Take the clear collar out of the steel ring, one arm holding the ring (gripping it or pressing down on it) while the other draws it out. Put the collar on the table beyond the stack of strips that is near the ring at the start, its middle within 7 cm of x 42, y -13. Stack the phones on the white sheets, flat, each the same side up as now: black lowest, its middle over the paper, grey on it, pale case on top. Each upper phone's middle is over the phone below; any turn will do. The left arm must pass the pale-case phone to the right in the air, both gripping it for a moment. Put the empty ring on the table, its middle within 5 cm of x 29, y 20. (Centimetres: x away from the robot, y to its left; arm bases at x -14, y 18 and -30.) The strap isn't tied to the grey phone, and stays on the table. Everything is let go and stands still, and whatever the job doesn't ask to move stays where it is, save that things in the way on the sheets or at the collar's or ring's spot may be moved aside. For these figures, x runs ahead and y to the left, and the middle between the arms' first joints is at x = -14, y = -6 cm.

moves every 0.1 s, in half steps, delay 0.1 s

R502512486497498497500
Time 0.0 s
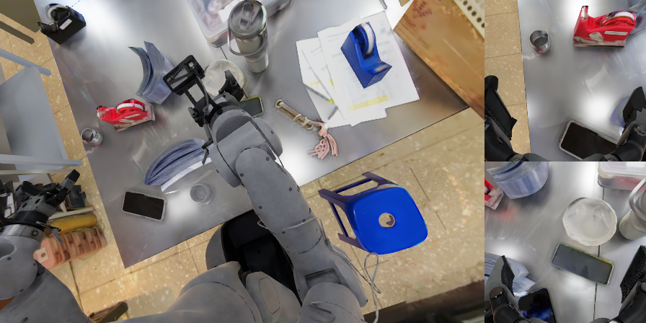C577 R454621299452558565580500559121e523616196 L351610249477558578597504526120e396611134

R504526474493494494500
R506540460492492491491
R506548452491490489491
R506552445489490488489
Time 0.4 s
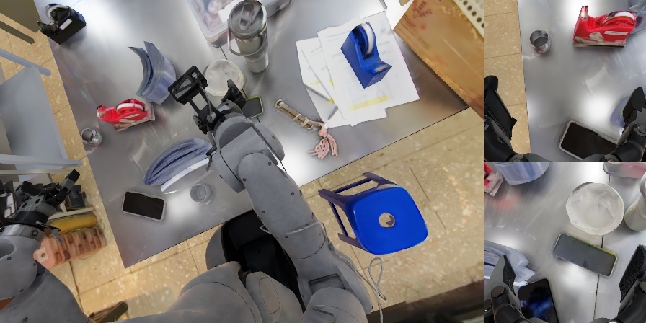C577 R455627293452563561578499562116e525615193 L351610249477558578597504526120e396611134

R507550448489490488494
R508550446489488488492
R508550446489488488495
R507550448489490488493
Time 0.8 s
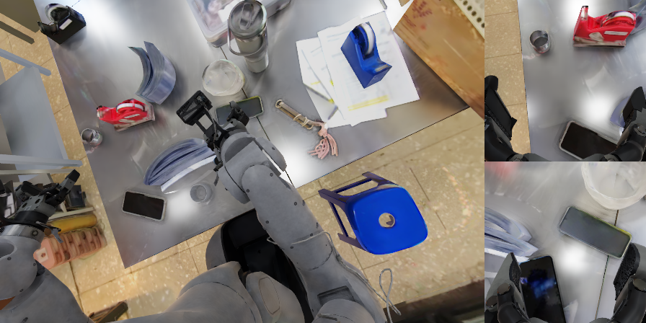C577 R457637283453571552573498568106e530613188 L351610249477558578597504526120e396611134

R507550448489490488500
R508550446489490488495
R508552446489490488500
R508552446489488488500
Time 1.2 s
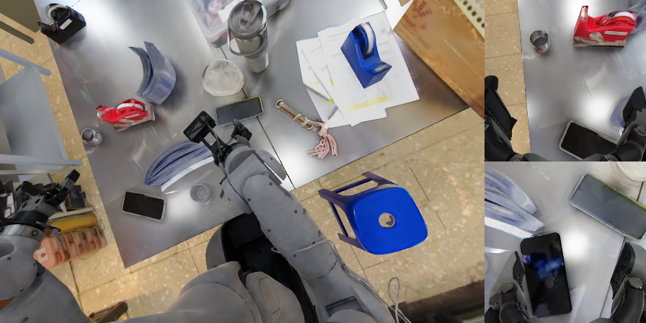C577 R459647272456578544569498573099e533612184 L351610249477558578597504526120e396611134

R508552446487488488500
R509548450489490488500
R506542458491492489500
R505534468492494491500
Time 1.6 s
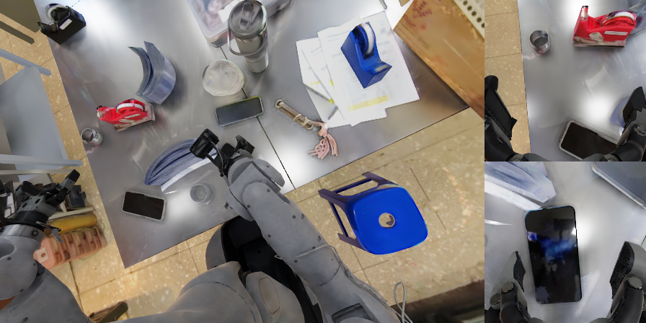C577 R461656262460585535563498577099e536610181 L351610249477558578597504526120e396611134

R504526474495494494500
R504522478495496494500
R502518480495496496500
R502512486
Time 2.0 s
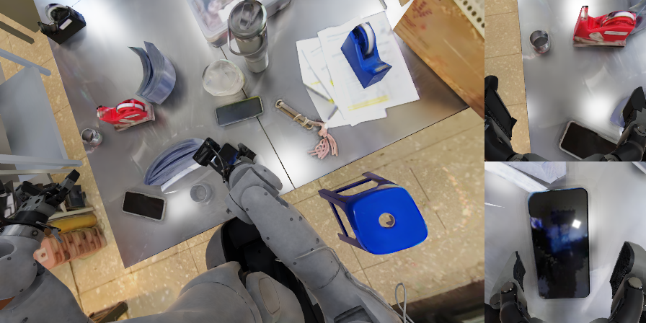C577 R462661258462587530561499579099e537609180 L351610249477558578597504526120e396611134

R502512488499498498500
R502512488497498497500e511496505
R500512485497496497500e512496508
R503512489
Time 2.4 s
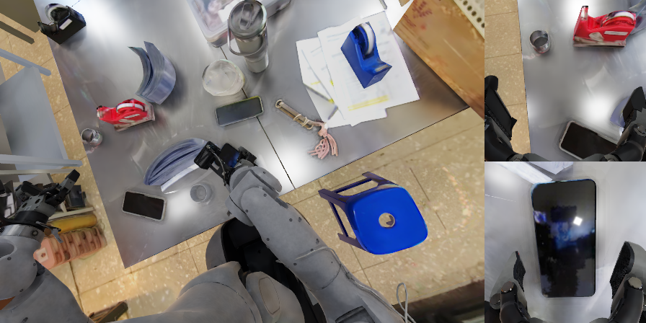C577 R462663255463588528560499580099e538609180 L351610249477558578597504526120e396611134

R503510490499498498500
R502508492
R501504496
hold
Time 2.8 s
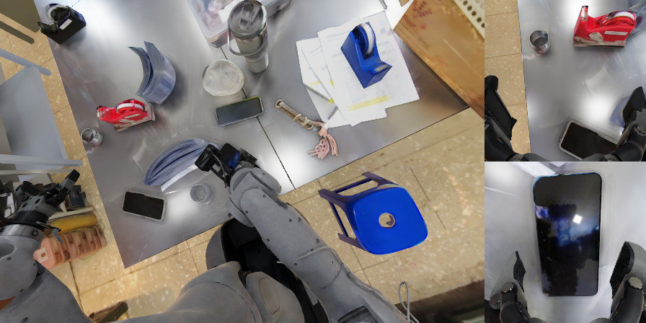C577 R462664254463589527559499581099e539609180 L351610249477558578597504526120e396611134

hold
R498514501497500497500
R495526503494498492500
R493518504495500494500
R493512504499500498500
R495514503499500498500
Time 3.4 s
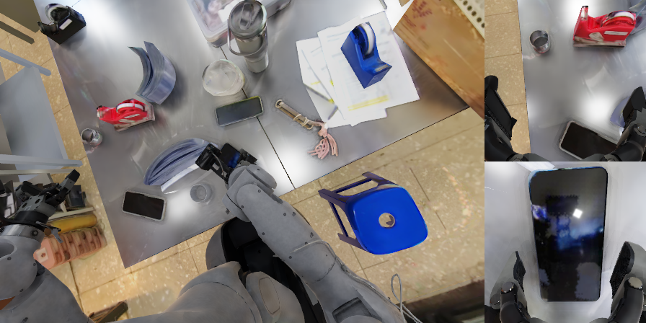C577 R462668254467591524558499581099e537610183 L351610249477558578597504526120e396611134

R496516501497500497500
R495508503
R495508503
R498512501
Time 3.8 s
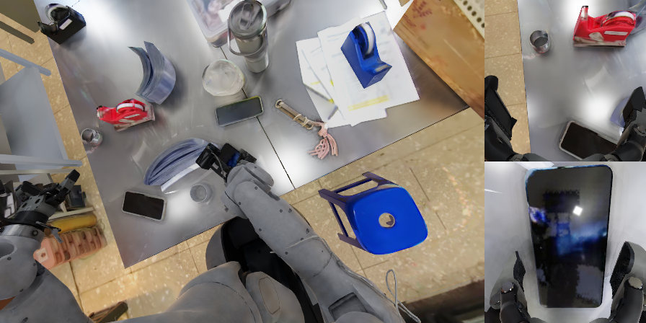C577 R462671254469592523558499581099e536611184 L351610249477558578597504526120e396611134

R498510499e505500510
R498508499e507500511
R499508502
R499506502500500500491
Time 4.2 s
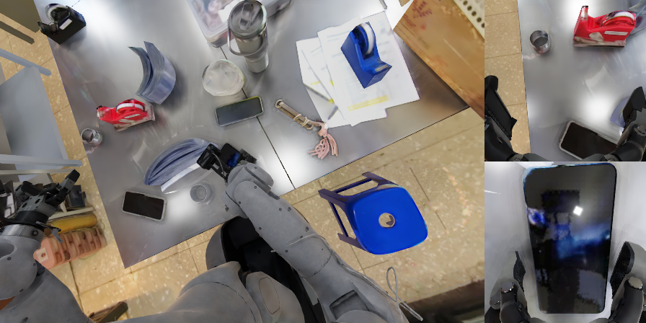C577 R461673254469592523558499581099e537610185 L351610249477558578597504526120e396611134

R498502501500500500491
R498502499500500500488
R499502498498500499492
R499502498498498499479
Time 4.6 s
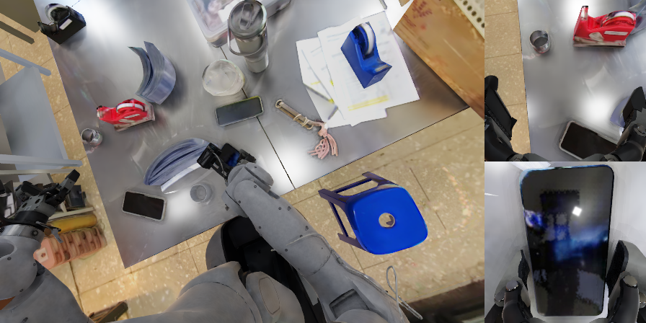C577 R461673255469592524558499581088e537611185 L351610249477558578597504526120e396611134

R499504498498498499482
R499504498500500500482
R499504496500500500482
R501504496
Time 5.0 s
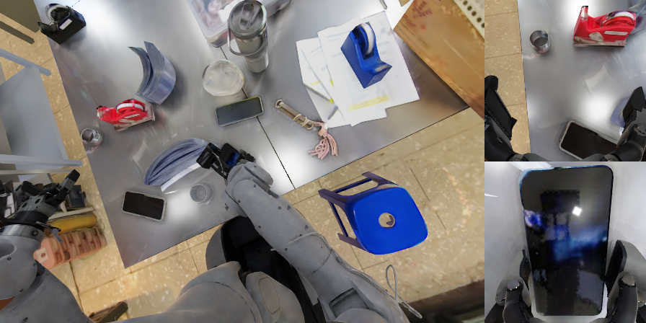C577 R461673255469592524558499581086e537611185 L351610249477558578597504526120e396611134

R501504496
R501504496
R501504496
R501504496
R501504496
R501504496
R501504496
R501504496
R504486499
R508468502
R527464523500502500490
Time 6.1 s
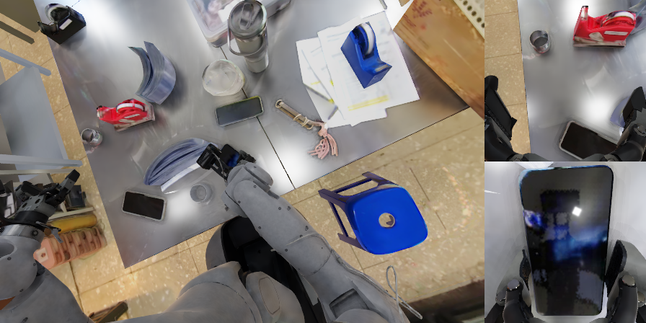C577 R462672254469593522558500582086e537610185 L351610249477558578597504526120e396611134

R544468542501506502490
R560478551504508501490
R560484551504506499490
R560486549502506499490e535486523
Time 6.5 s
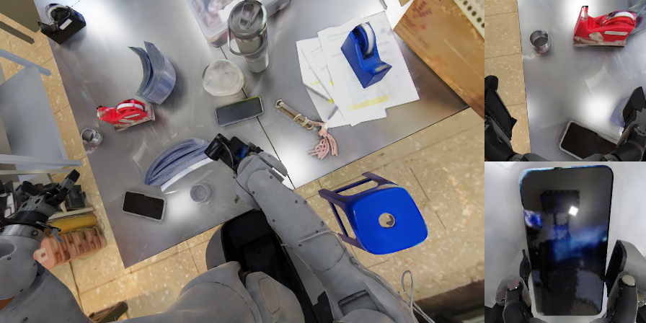C577 R470667260469592523560500580086e541609187 L351610249477558578597504526120e396611134

R560488549502506499490e536484525
R564488552504506499490
R562488550502506501490
R562488550502506499490
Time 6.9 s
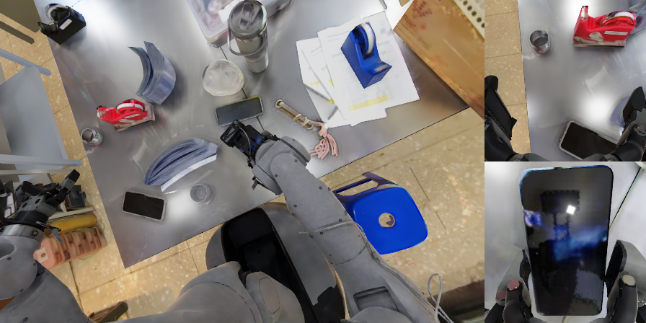C577 R481666269470592524563501577086e547606191 L351610249477558578597504526120e396611134

R560486549502506499490
R558486549502506501490e530482526
R560486551502506499490e531480528
R564486552503506497490
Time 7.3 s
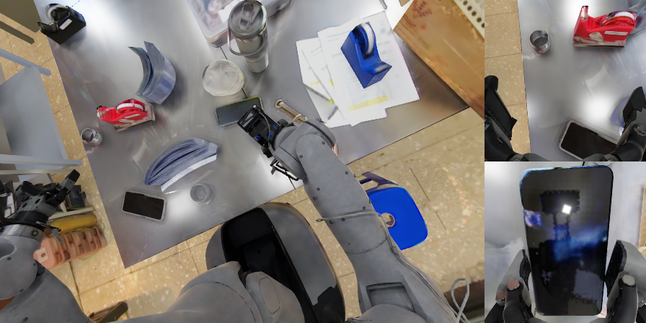C577 R493665277471592525566501575086e551604194 L351610249477558578597504526120e396611134

R560486551502506499490
R560484551504506501490
R560484551504506501490
R560486551502506499490
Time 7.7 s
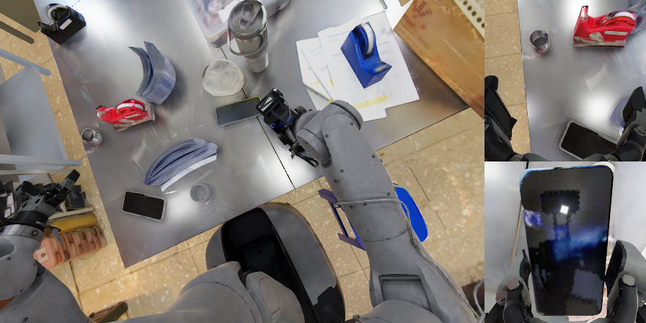C577 R505664285472592526569501572086e555601198 L351610249477558578597504526120e396611134

R558486551502506499490e522480530
R558484551502506501490e522478530
R562484552502506499490
R560484551504506499490
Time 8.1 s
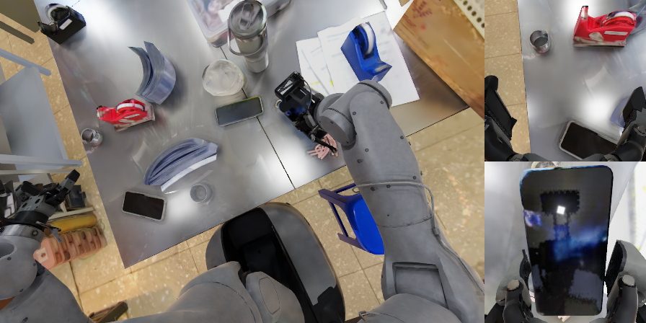C577 R516663294474593527572501569086e558598203 L351610249477558578597504526120e396611134

R558482551504506501490
R555490552502512501490
R554498558502516499490
R538510555504522501490
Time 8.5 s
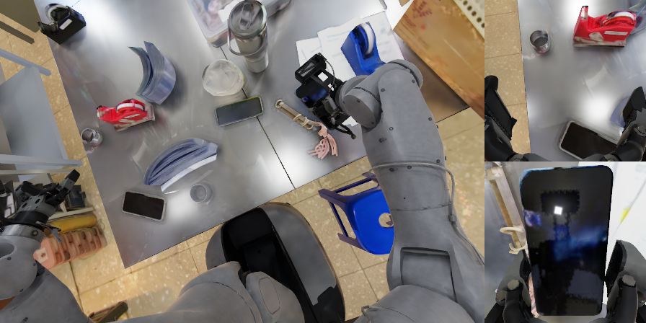C577 R528662302476593529576500565086e559596209 L351610249477558578597504526120e396611134

R525516549502524501490
R512516537502520501490
R505514531502516501490
R502514521501512502490
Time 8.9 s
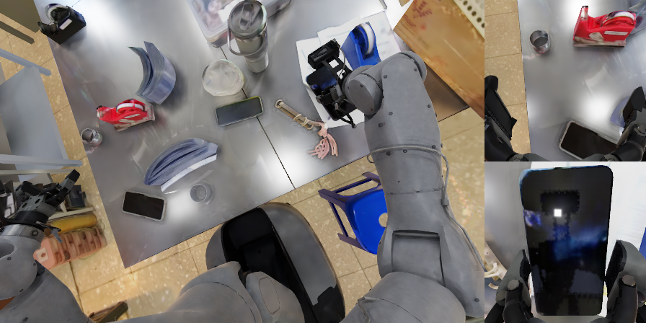C577 R533666311481593533585499552086e556598214 L351610249477558578597504526120e396611134

R501512519501508502490
R500506515502506501490
R498506512
R497508510
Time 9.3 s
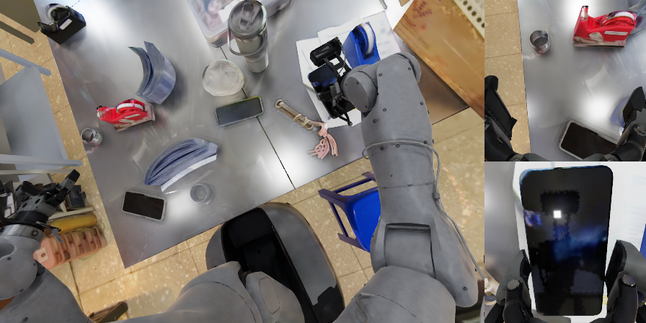C577 R534669313483593533588499547086e554599215 L351610249477558578597504526120e396611134

R498508508501502502490
R496502507
R496502505
R496504505
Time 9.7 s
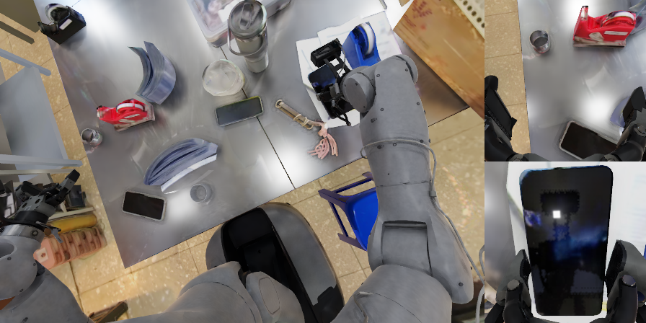C577 R534672314483593534589500546086e553599216 L351610249477558578597504526120e396611134

R496502505
R496498505
R496496505
R497496503
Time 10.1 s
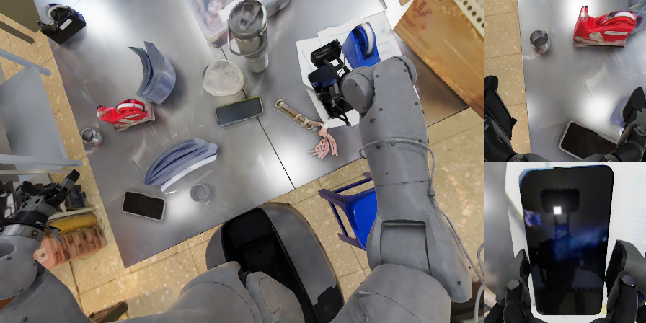C577 R534672314483592534589500546086e553600216 L351610249477558578597504526120e396611134

R497496503
R497496503
R497498503
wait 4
R500498500501500498514 L507516492499510502500
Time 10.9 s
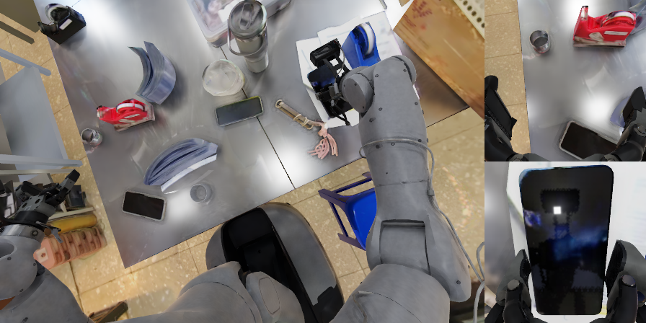C577 R534672314482592534589500546086e552600216 L351610249477558578597504526120e396611133

R500500500501500498510 L513534485499520502500
R496482499500498500506 L514556473495528503500
R493468496 L518564468494534505500
R473462494505486504500 L517568465494536505493
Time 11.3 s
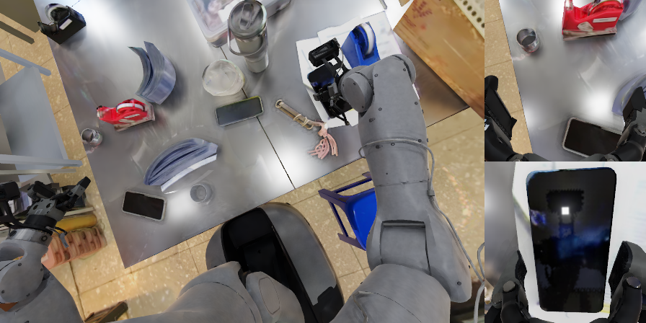C577 R533670314482592534588500547095e553599216 L355616246490558581599506508120e393610127

R452468488507474506500 L517568465495536503493
R441480480507470506494 L514564467495536503493
R439486480507470506494 L516560467494536505500
R436490477506468508494 L513556470496536505500
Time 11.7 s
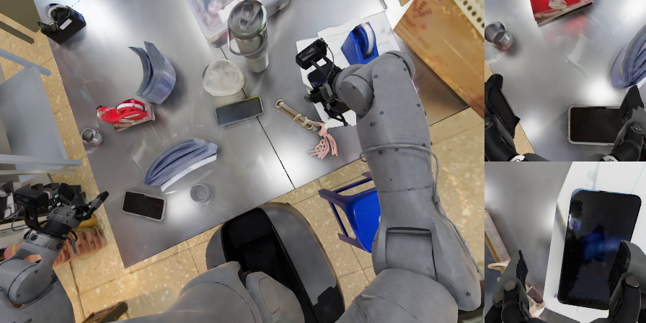C577 R523664312472590534579501562091e555599214 L359629240510560580598509480113e386606118

R435490479507468506500 L514554473496536505500
R435490481507468506495 L514554473494538505495e423464485
R435490479506466508500 L513548477494538505495e413460491
R437492481506466508495 L512546474494538507495
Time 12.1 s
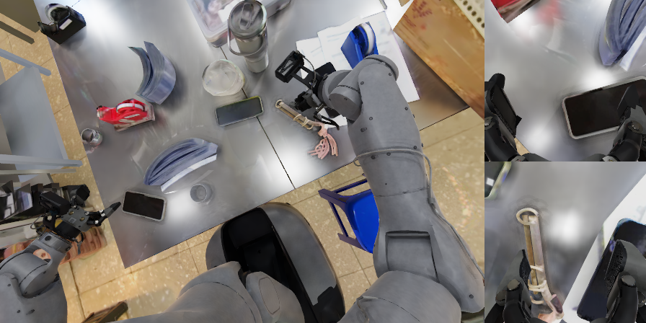C577 R510662307459586530562502579086e555599214 L363639235530561573588512455109e375601116

R438492485508466507500 L513544479496538505500
R439494486508466507500 L511540483496538505500e433468522
R442498485506466508500 L509536484496536505500e415452525
R445502488506466508500e511476534 L506534479496540507500
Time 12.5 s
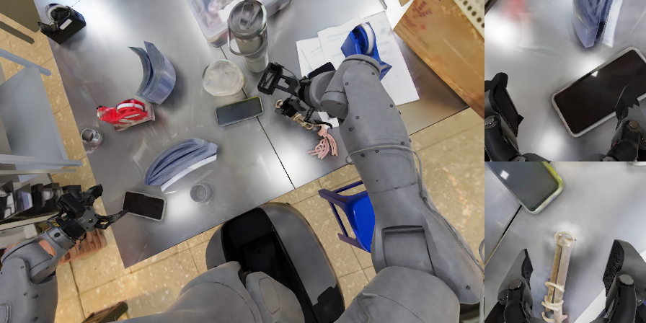C577 R497660304447582523540500592082e554598216 L367646232547564562572513432106e362595119

R448502491508466507500e513472541 L508534479494540507500
R459508490507464504500 L506530485496538507500
R457508491507464506500 L505528485496538507500
R454508494508466509500e504464557 L504524487496538505495e451458565
